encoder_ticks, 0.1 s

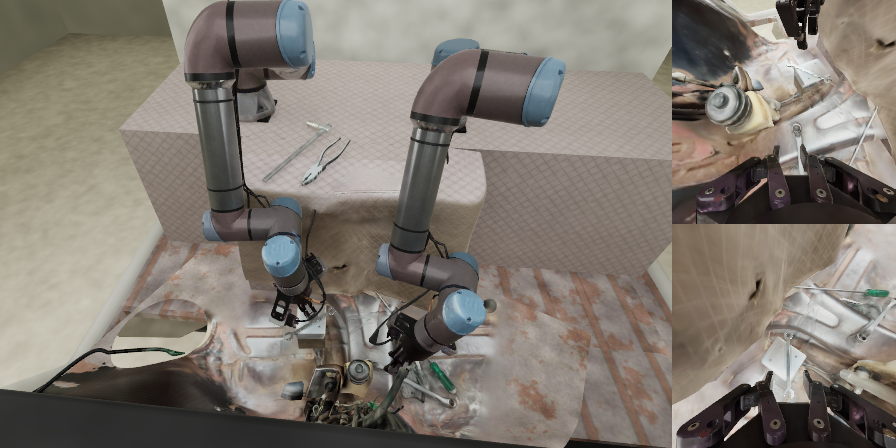R joints 98 -27 97 -148 -83 59, 533 -62 203, -21 8 -97, 76 64 -11, 49. L joints 77 -19 85 -157 -112 -85, 658 176 191, -6 -37 -93, -95 30 -5, 36. Camera 1117 82 1113, -71 -7 -70, -10 100 0
3164,1737,3147,366,1100,2716,49,2920,1833,3011,264,770,1082,36

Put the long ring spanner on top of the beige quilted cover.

3164,1737,3147,366,1100,2716,50,2925,1908,2995,221,745,1036,36
